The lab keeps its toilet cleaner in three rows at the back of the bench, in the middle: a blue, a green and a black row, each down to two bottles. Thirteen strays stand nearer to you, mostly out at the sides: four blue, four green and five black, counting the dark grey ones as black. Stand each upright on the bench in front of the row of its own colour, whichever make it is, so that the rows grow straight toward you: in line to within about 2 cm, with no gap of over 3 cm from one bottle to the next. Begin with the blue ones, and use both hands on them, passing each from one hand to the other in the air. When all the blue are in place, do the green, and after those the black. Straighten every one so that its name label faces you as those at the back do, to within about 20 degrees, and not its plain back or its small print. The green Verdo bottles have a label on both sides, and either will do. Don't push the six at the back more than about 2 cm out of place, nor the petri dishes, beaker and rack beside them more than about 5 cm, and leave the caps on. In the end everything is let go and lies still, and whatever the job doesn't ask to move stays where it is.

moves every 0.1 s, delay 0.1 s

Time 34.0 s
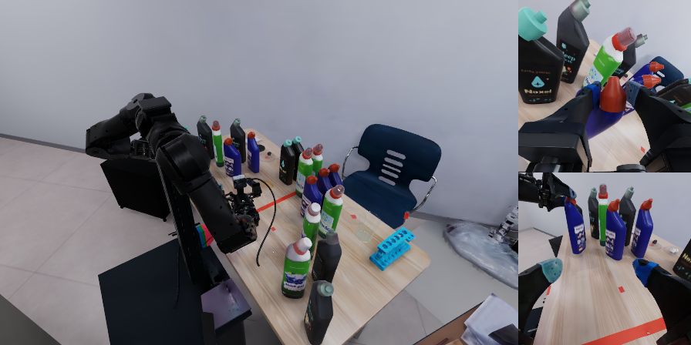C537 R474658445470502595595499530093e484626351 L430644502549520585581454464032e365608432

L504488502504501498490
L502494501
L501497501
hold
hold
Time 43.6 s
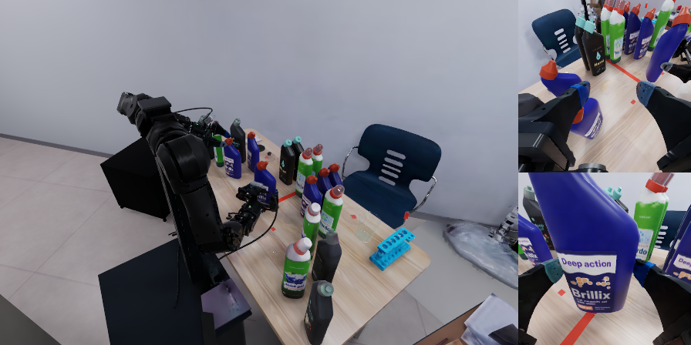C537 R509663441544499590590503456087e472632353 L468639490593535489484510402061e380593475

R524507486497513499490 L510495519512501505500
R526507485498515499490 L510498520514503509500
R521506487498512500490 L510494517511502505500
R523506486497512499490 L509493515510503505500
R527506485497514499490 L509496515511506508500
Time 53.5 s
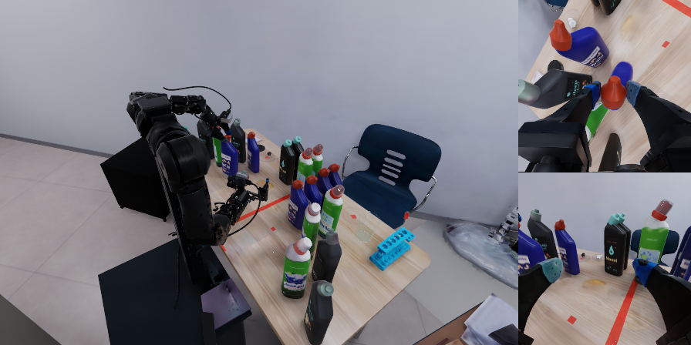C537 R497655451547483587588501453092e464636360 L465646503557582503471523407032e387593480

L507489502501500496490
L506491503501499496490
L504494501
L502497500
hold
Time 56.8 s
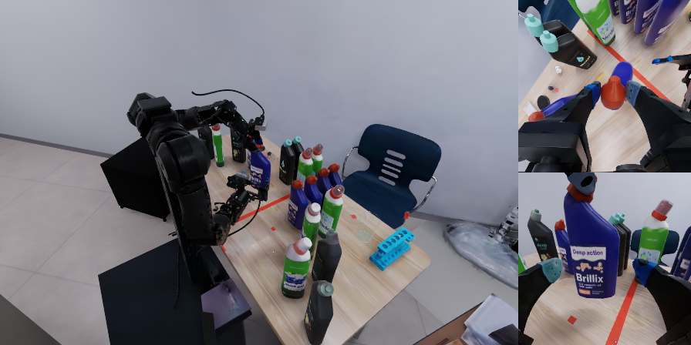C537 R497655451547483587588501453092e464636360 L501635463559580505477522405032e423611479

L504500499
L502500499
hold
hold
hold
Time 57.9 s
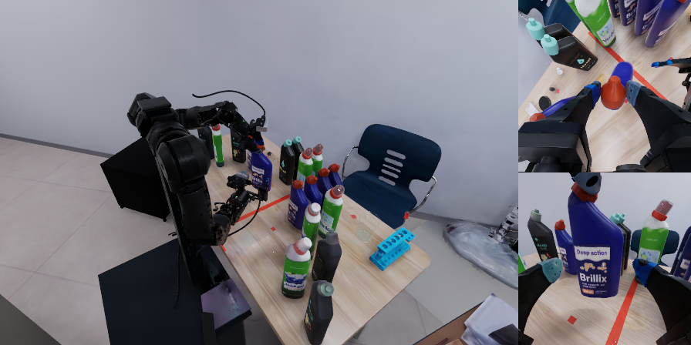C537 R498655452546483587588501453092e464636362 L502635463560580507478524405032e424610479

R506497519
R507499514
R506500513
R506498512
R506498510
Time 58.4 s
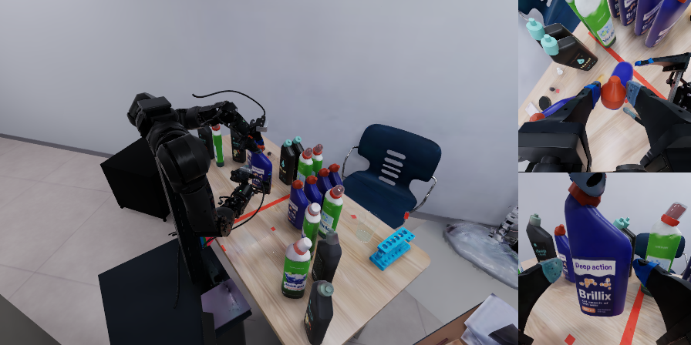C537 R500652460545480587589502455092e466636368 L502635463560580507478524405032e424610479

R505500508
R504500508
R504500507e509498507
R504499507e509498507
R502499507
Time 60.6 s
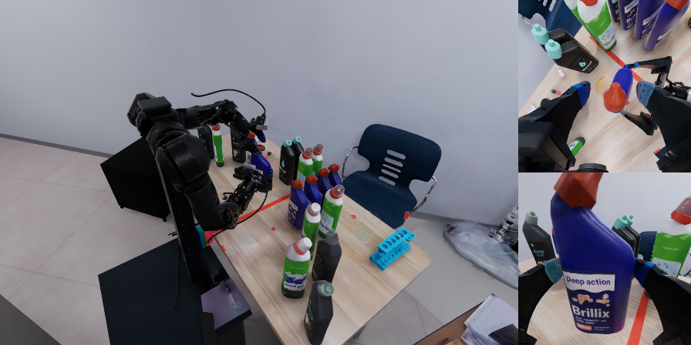C537 R502653464543481588590502456087e470635373 L503634463561579506478525406061e423609480

L482478498
L480471502501500497500
L481473507502499495500
L482490519501497494500e466483510
L485502529501495492500e456484507
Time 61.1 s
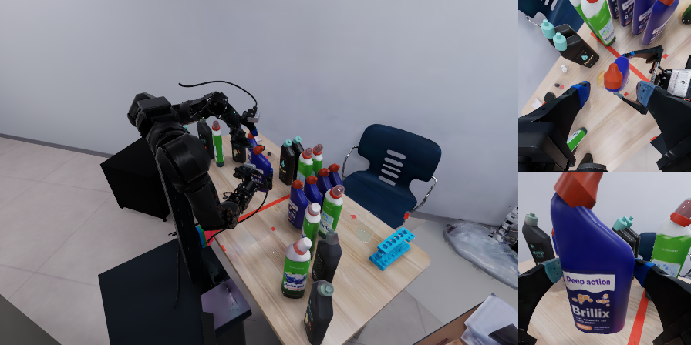C537 R502653465544481588590502456087e470635372 L494625464564576506479526406061e416606482

L488509527501495495500
R504501490499503500490 L490513523500495496500
R509503481499506500490e503500486 L492514527499494494500
R511505474499508501490e502500482 L488519533499492495500
R506506482499505500490 L492513523500494497500
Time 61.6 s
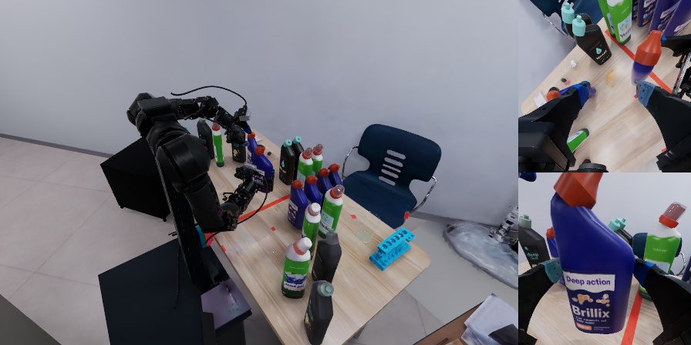C537 R506653459550482584586502449087e470635369 L489632478570570513491526404061e401602483

R505506479500506500490 L494514520500495497500
R509505472500509500490 L497515523499495495500
R515508463499513501490 L492522530499494496500
R512508471498509501490 L494515521499496497500
R511506473499508501490 L496508509
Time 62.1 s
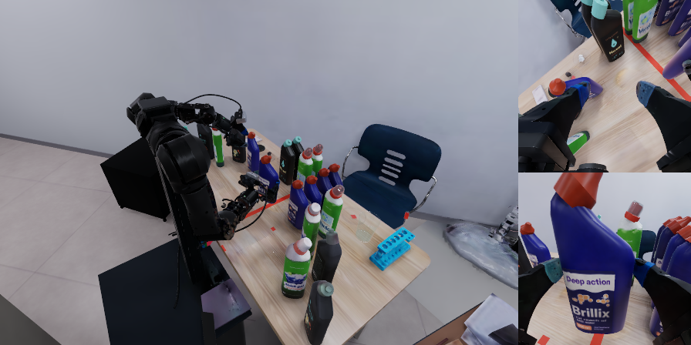C537 R512656446563483576577501436087e468635363 L486640489573566517501524403061e395600481

R512504471500510500490 L500501502
R516507464499512500490
R512507472498509500490
R511506473498508500490
R513505470500509500490
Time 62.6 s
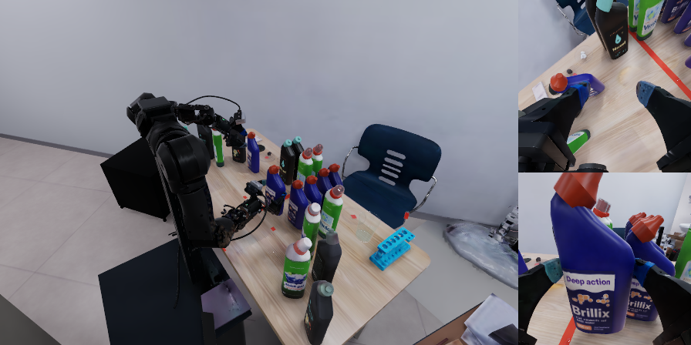C537 R518657434574483565566502425087e465635358 L486640489573566518501524403061e394600481

R516507464499511500490
R512508474498508500490
R510510478498506500490e492500498
R510511479499505500490e493501500
R511514477498507500490
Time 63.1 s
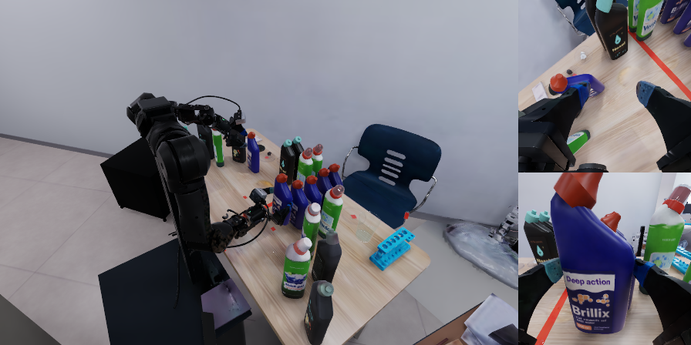C537 R524659422583483554555502416087e463635356 L486640489573566517501524403061e394600481

R506511485498504500490
R501512494
R499513498
R501516497
R502513497
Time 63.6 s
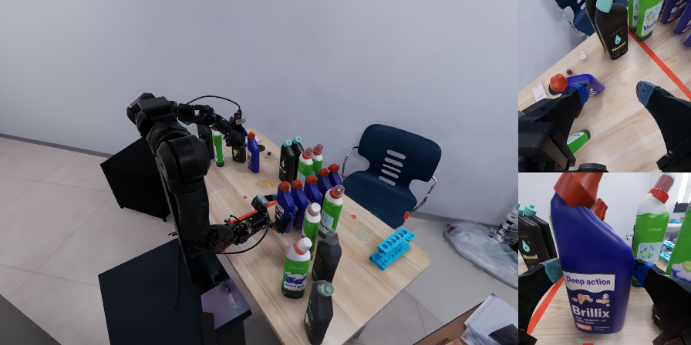C537 R525664419584483551552502415087e463636358 L486640489573566517501524403061e394600481

R502511497
R501509497
R501510497
R501510497
R501508497
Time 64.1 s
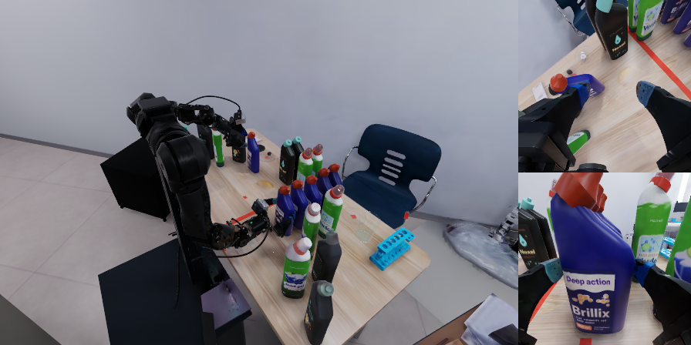C537 R526667419584482551552501415087e463636362 L486640489573566517501524403061e394600481

R501508496
R500508496498500502490
R500508496497501503490
R500507496497501503490
R500507496498500502490
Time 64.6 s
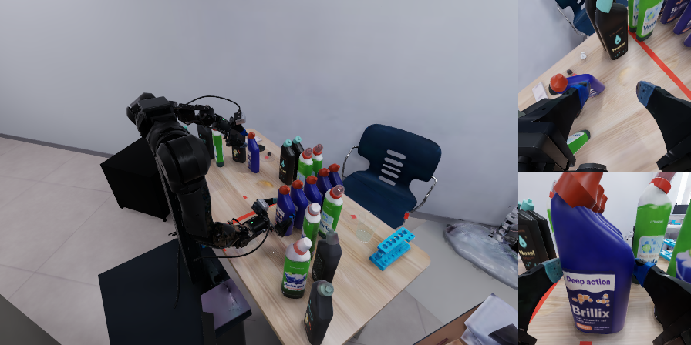C537 R526667419584482550551501414087e464636363 L486640489573566517501524403061e394600481

R499507496
R499506497
R499506498
R500504498
R500503498
R500503498
R500503498
R500503498
R500503498
R500503498
R500503498
R500503499
R500502499
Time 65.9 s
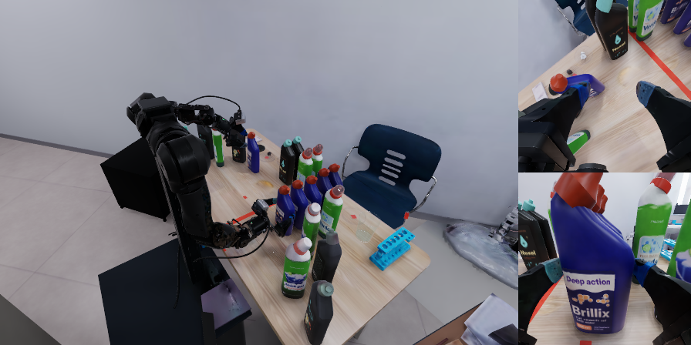C537 R526667419584481551552501415087e464636363 L486640489573566517501524403061e394600481

R500502499
R500502499
R500502499499500501514
R500502499499500501508
R500502499500500501506
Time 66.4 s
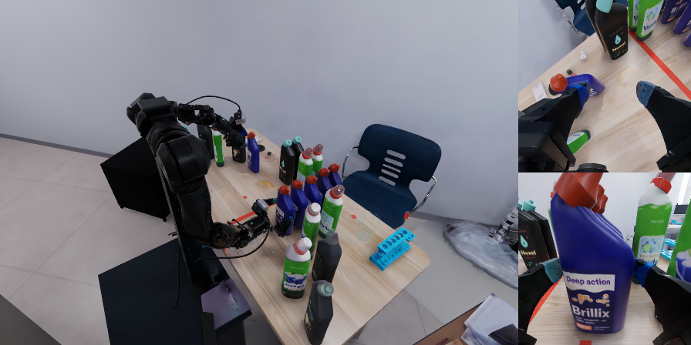C537 R526669419584484551552502415092e464636363 L486640489573566517501524403061e394600481

R500496501
R500495503
R501496503
R489499496 L498500509503503500500
R478501489 L496500518507507500500
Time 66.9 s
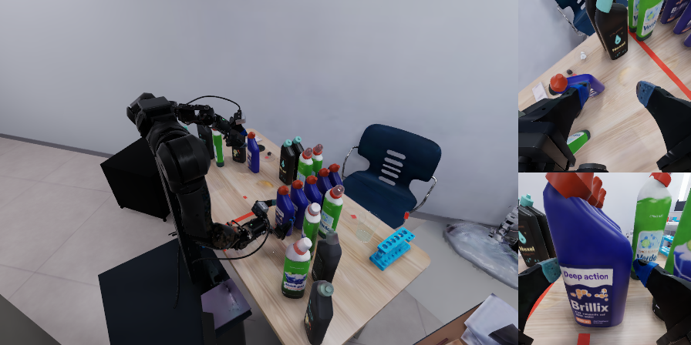C537 R525669418584483551552501415093e462636361 L486640489574565516498525403061e394599481

R469505485500499500500 L493500531510509500500
R467505486499498501500 L492500536511511499500
R470500499498493502500 L492500540512511499500
R473496511497488503500 L491500540512512499500
R474491523497485502500 L492500535511510499500
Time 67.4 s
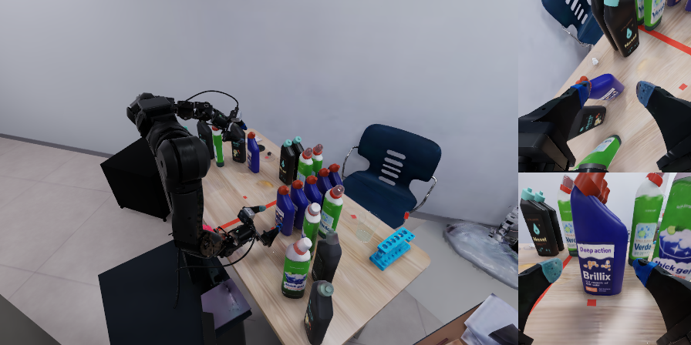C537 R511671414581488557558500418093e457635354 L483640504579561511478544413061e393597482

R474488529497484501500 L493500532509508499500
R478490526499487501500 L496500522506506499500
R482490526499486502500 L500502519505505499500
R483491530497483502500 L504504517505506499500
R485489531498482502500 L503503513503502499500
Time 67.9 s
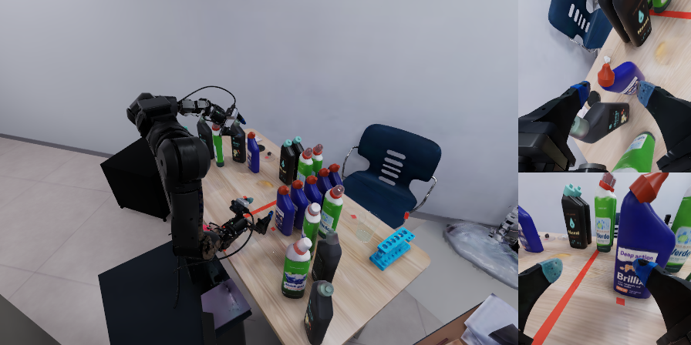C537 R502669426565496576575497434093e459633350 L481641516581559508468555423061e395598482

R489489530499483502500 L501500507
R489490533499488501500 L501499501
R490491534500492501500
R490491532502495501500
R494492526502498501500
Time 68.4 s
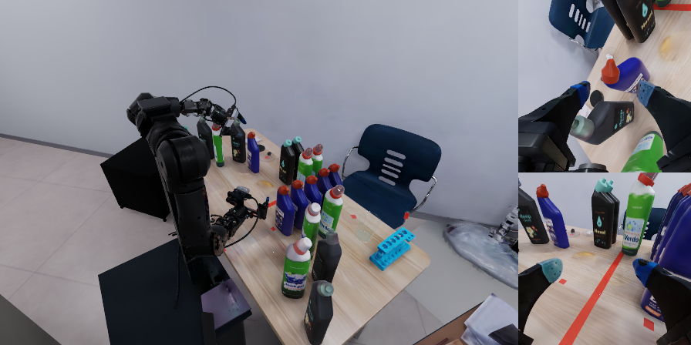C537 R497666440551501586586499449093e463634352 L481642517580559509468555423061e397598483

R496495521 Le501493503
R497497517501500500500 Le501493503
R498498514e494504513
R498498513501500499500 L500498502
R500498509
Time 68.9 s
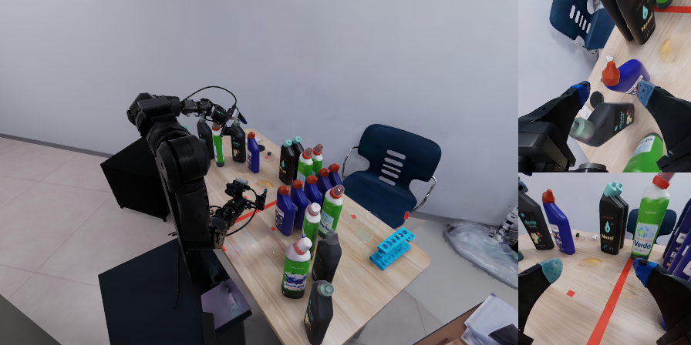C537 R496665448552500585585500448093e462635358 L482641517581558509469555423061e397597483

R499499509500501500500
R500497510
R499496510
R499497507
R499498504
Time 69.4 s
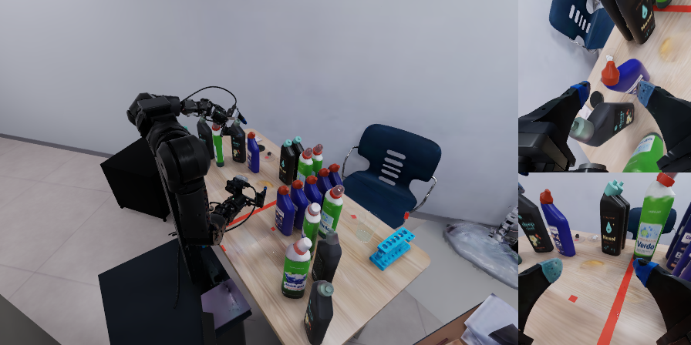C537 R496665451553501585585501447093e461636361 L482641517581558508468555423061e397597483

R499498503
R499498502
R499497502
R499497502
R500498502
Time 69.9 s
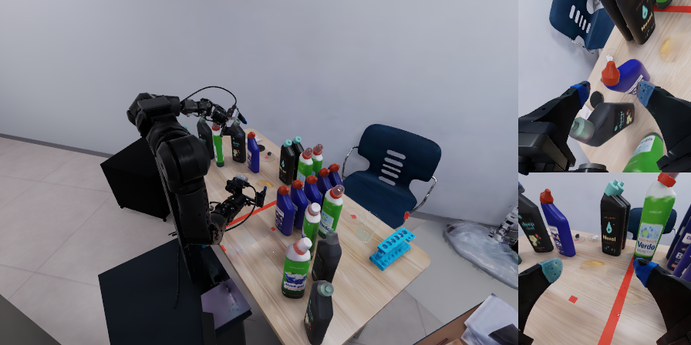C537 R496665451553501585585501447093e461636361 L482641517581558508468555423061e397597483

R500498502
hold
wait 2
L510507502500499500500
L520515504500498500500
L526519502
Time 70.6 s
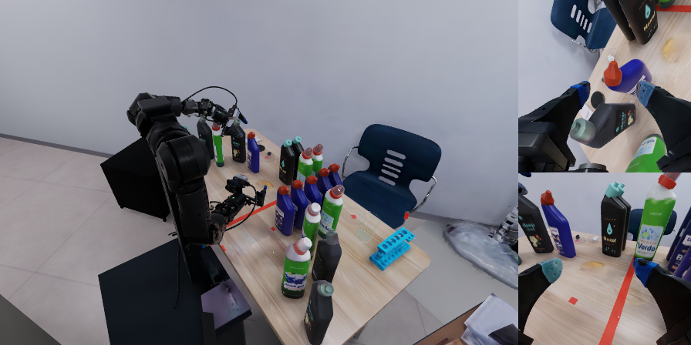C537 R496665452553500585585501447093e461636362 L487644518581557509470555422061e401600483

L522518502
L518514504
L510509502
L503504501500499501460
L501501500500500501460
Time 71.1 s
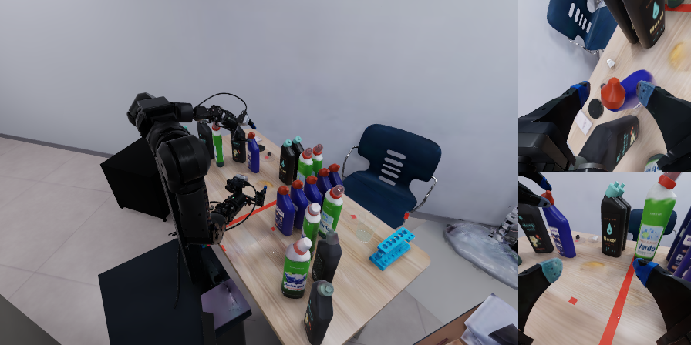C537 R496665452553500585585501447093e461636362 L493649518581558510470555422048e409604483

L501500500501500500460
L500500501501500500468
L500500500500500500468
L500501500500500500468
L500486500
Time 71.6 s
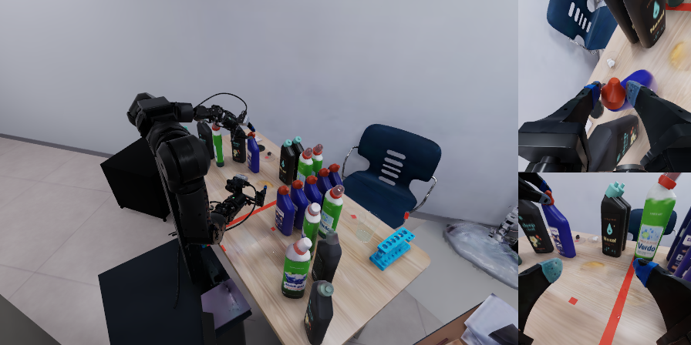C537 R496665452553500585585501447093e461636362 L493649519581558510470555422032e408603483

L500471500
L501472501
L508475503501500494490e498491503
L511480501500500493490
L508485500500500494490
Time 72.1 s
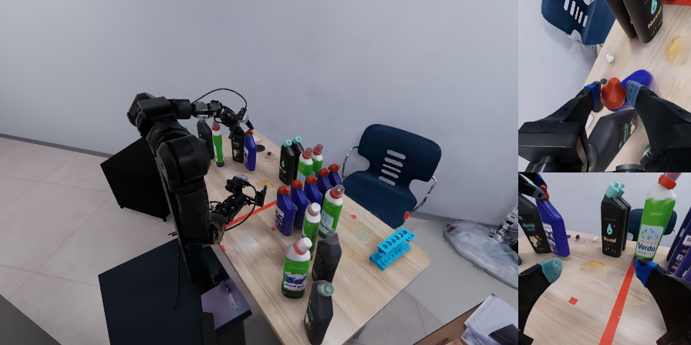C537 R496665452553500585585501447093e461636362 L491646518577563510467553422032e407601484

L506486501500500495490
L506486502500500495490
L506488501500500495490
L504491501500500496490
L502496501
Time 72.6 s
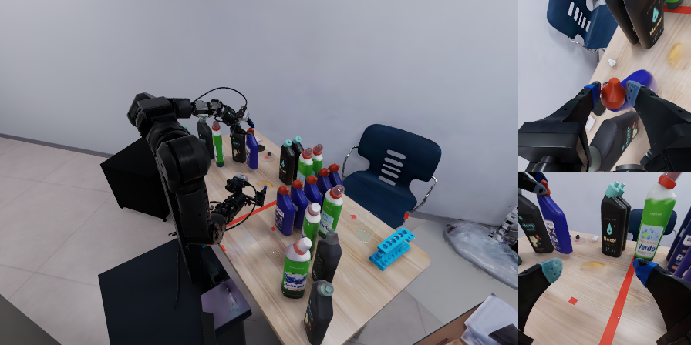C537 R496665452553500585585501447093e461636362 L492643519580559510469555422032e407600484

hold
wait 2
L501492495500499500490
L502485490500498500490
L506486476500497499490
L508493465500496499490
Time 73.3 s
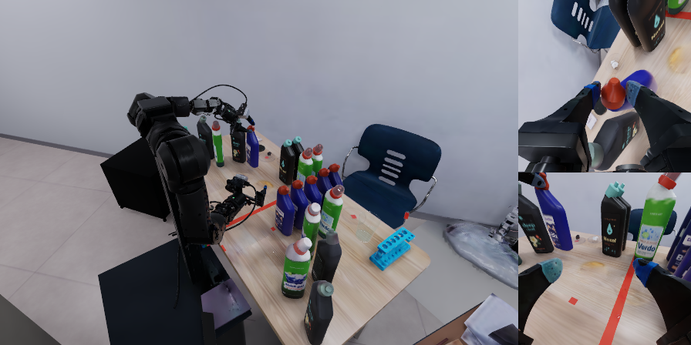C537 R496665452553500585585501447093e461636362 L493638516580558515474556421032e405600484

L506500460499497501490
L505502460499497502490
L505499464501496501490
L506497462501496500490
L507498458500496500490
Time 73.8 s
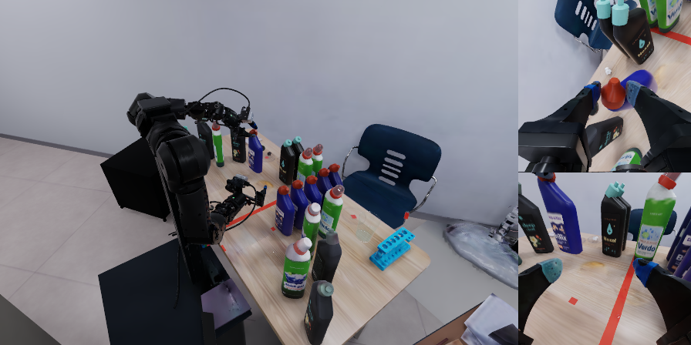C537 R496665452553500585585501447093e461636362 L496636499578559522482555419032e403601483

L508499457500496501490
L508499457500497501490
L507500458501497501490
L507499460502497500490
L507498463502498500490
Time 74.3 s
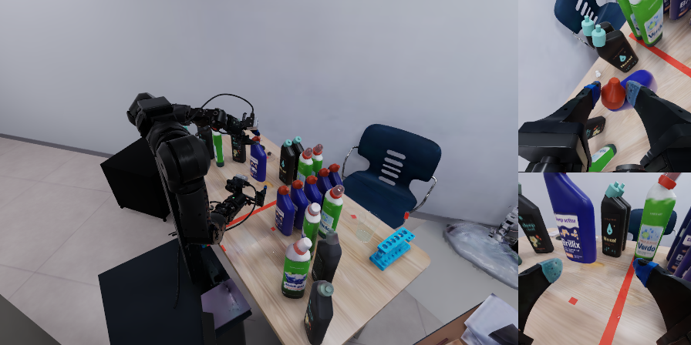C537 R496665452553500585585501447093e461636362 L500635481575560529490554416032e410606482

L505498473502499500490
L504496480502499499490
L504496484503498499490
L504497483e513512492
L504497484502501499490e511511492
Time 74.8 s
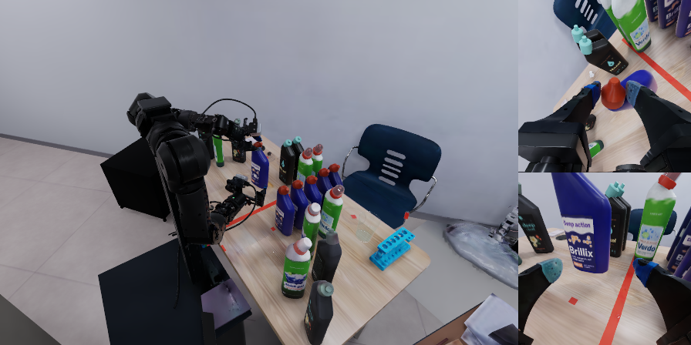C537 R496665452553500585585501447093e461636362 L502635469573560532493553416032e417611480

L503498488502500500490
L502499491
L502498491503500499490
L502497491503500499490
L503497490503500499490
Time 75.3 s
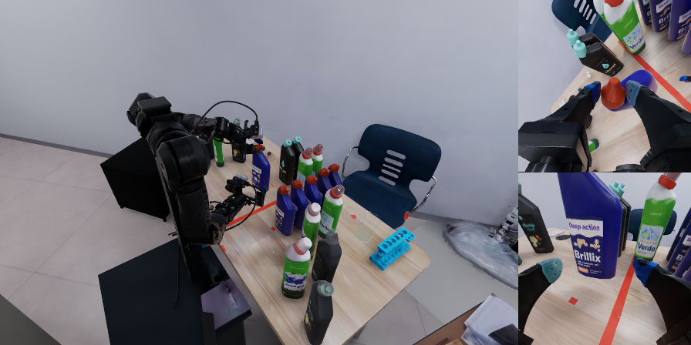C537 R496665452553500585585501447093e461636362 L502635466572561534495553415032e421613478

L503497492503500499490
L502497496503501499490
L501497499503501499490
L500498500503501499490
L500498499503501499490
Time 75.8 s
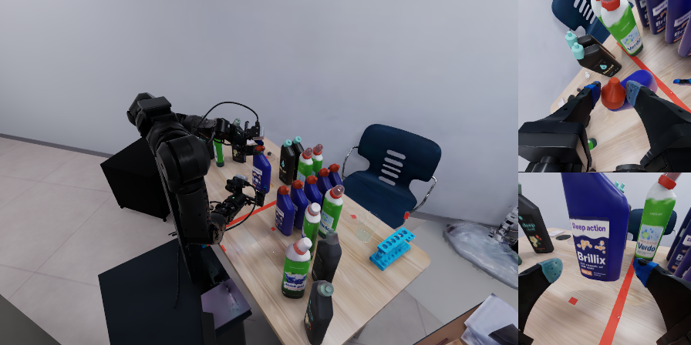C537 R496665452553500585585501447093e461636362 L503635464572561534496553415032e423614477

L501498499503501499490
hold
hold
hold
hold
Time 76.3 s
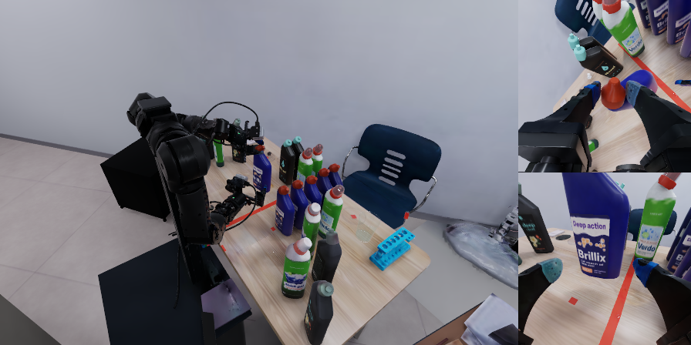C537 R496665452553500585585501447093e462636362 L503634464572559535496555417032e423614477

hold
hold
R503503506501498501500
R506505514502496502500
R510504518501497502500
R512502518
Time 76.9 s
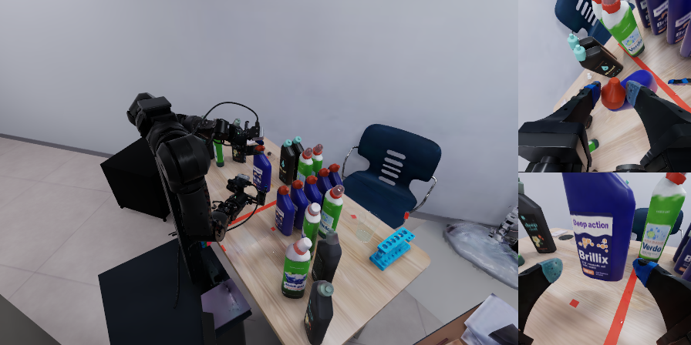C537 R498666456549500587587503451093e463636365 L503634464572559535495555417032e423614477

R511501515
R507501508
R506501506
R505502507
R506500508
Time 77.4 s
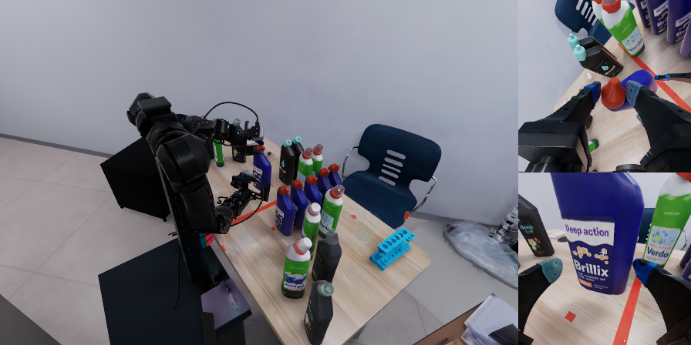C537 R501666461549500587587502451093e466636371 L503634464572559535495555417032e423614477

R505500507e509498508
R505500506e509498508
R503500507
R504501506
R502501504501500500460
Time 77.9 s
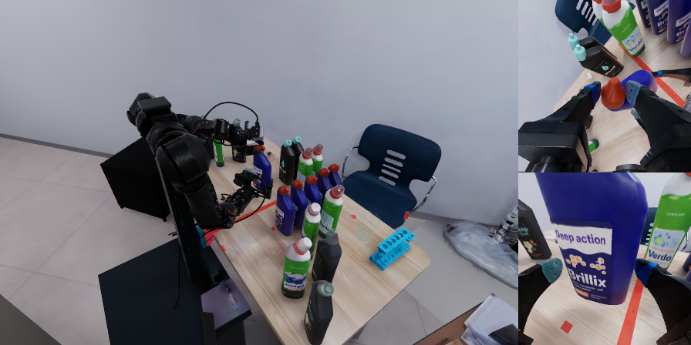C537 R503666464550501587587503450093e468635375 L503634464572559535495555417032e423614477

R501501501501500500460
R500502500500500500460
R500501500499500500460
R500501499499500501460
R500501500
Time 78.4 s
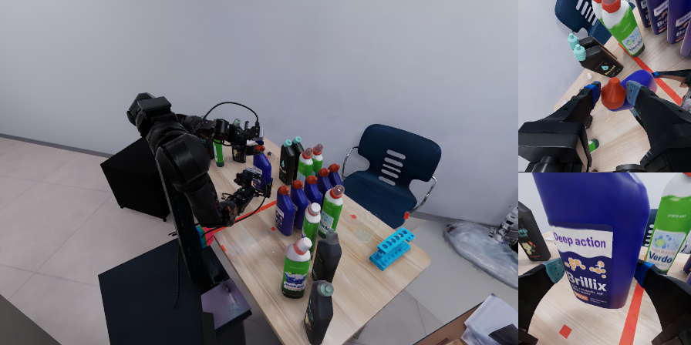C537 R503666465550500587587503450085e468635376 L503634464572559535495555417032e423614477

hold
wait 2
L500500500500500500530
L500500500500500500530
L499500501500500501525
R500489503504499497490 L495509502499499504506
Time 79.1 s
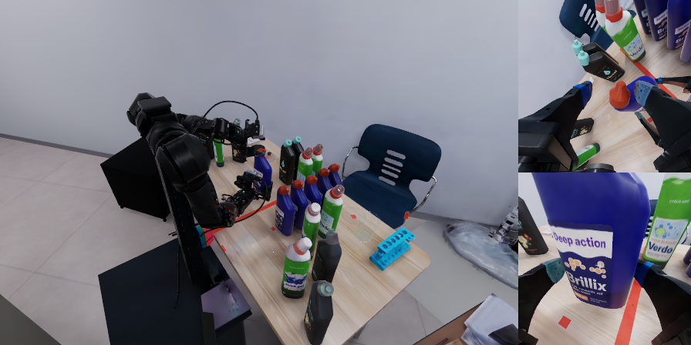C537 R503670463551506586586504449085e468635376 L505631464575556535497556417060e423614477

R500487505504499497490 L496508501500499503500
R500491504503499498490 L497505500
R500494503 L497505500
R500497502 L489496496
L480487491
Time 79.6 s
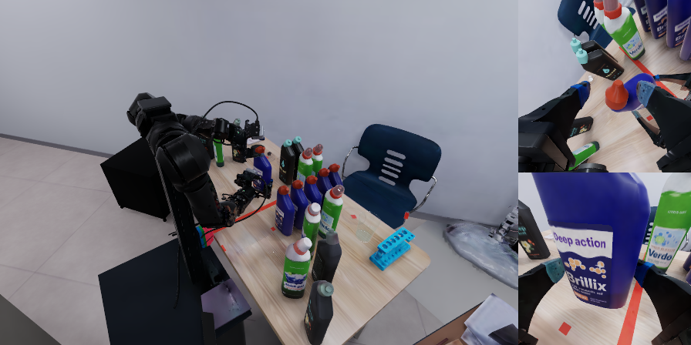C537 R503667465550501587587503450085e468635376 L502633463573559535496555417061e422614477

L477482489499502499500
L479484492499504498500
L482493501499508496500
L484502507498512495500
L482508515498511496500
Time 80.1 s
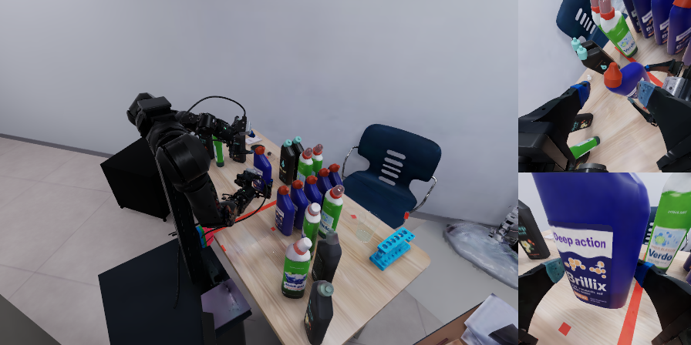C537 R504667464550501587587503450085e468635376 L493628461579556525489554416061e411608480

L481509519498509496500
Re506499499 L477508524499503496500
Re507499499 L474507528499497496500
L475506527499495496500
R501502487499502500490 L475504526497496494500
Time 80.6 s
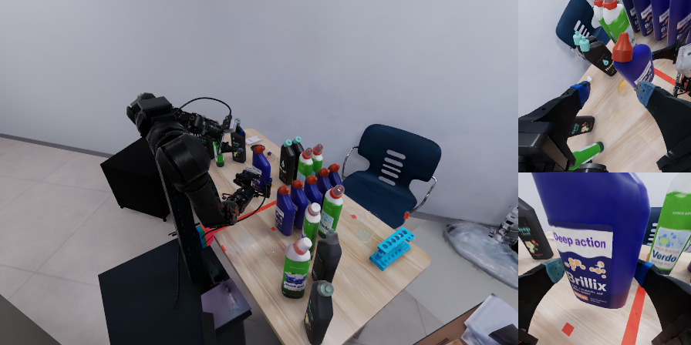C537 R502667465548500588588504452085e469635374 L482631472585549519489552415061e390593481

R500502477499504500490 L474502528496497493500
R497503473500504501490 L472503530496496493500
R495504469500504501490 L475502527497495493500
R494501465500504501490 L477500524498494493500
R495502461500505501490 L479497522498494492500
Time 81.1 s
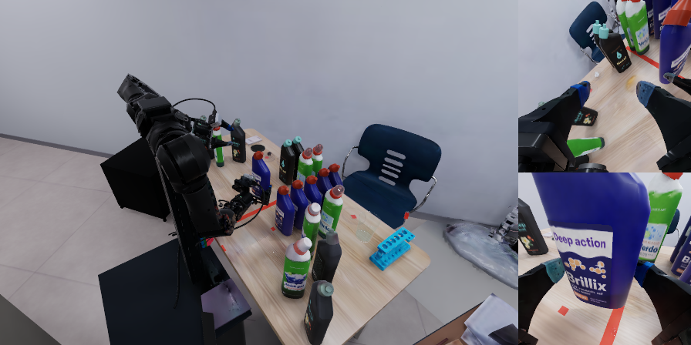C537 R502667452553501585584502447085e467636365 L471630484591536522503546411061e383578478

R496502475500504502490 L486499514499496496500
R496502476500504502490 L494501506
R496501470501505501490
R496503461500506501490
R497506473498504502490
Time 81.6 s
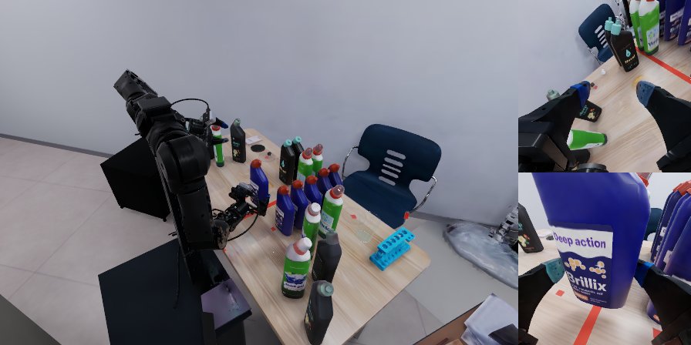C537 R501668437560500580580502440085e464634354 L467630488591534525507545411061e383574477

R501504475499504501490
R506502471501506501490
R508506462500507501490
R513510462499508501490
R516509465499508501490
